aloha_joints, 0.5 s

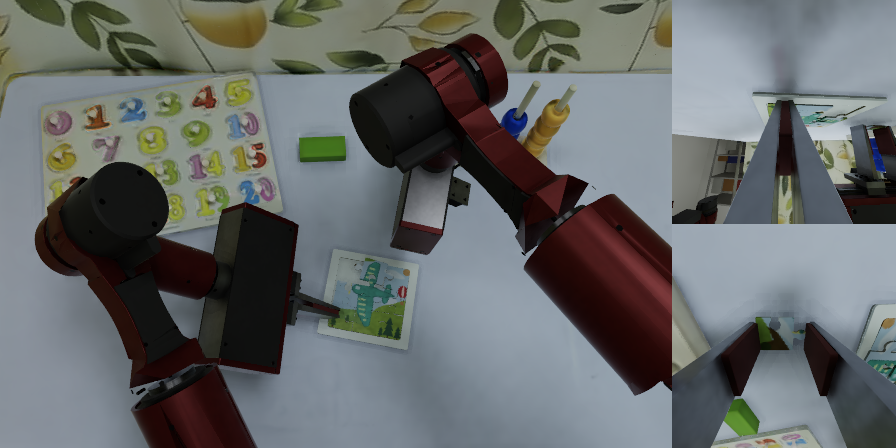R joints -6 124 49 7 -142 -78 -45, 583 -13 19, 3 1 -100, -97 25 -3, 36. L joints -129 -137 61 -96 9 126 -80, 455 98 21, -9 -71 -70, 99 -13 1, 0. Camera 327 106 655, 35 -4 -94, -4 -100 3
[-2.245, -2.387, 1.068, -1.680, 0.164, 2.204, -1.402, 0.00, -0.098, 2.169, 0.853, 0.118, -2.477, -1.365, -0.784, 0.40]

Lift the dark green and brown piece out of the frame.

[-2.245, -2.387, 1.068, -1.680, 0.164, 2.204, -1.402, 0.00, -0.107, 2.169, 0.851, 0.117, -2.478, -1.357, -0.784, 0.54]
